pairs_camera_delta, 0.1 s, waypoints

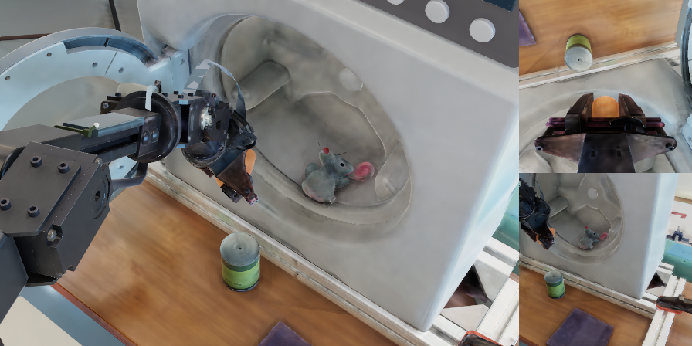R -34 4 684, 16 30 94, -68 -66 33, 33. Camera 684, 0 -63 -78

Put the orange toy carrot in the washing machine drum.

position x=+20 y=-14 z=-2 rotation rx=+3.2 ry=-2.4 rz=-7.1 grip=-21
